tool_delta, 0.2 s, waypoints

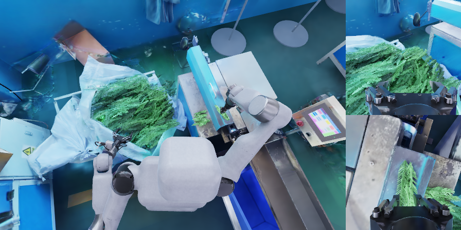R 381 1141 417, 0 100 0, -82 0 -57, 28. L -310 1132 277, 23 60 77, 96 1 -29, 88. Camera 1898, 1 95 33, 100 -1 0

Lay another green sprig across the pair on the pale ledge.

R500501478500500500472
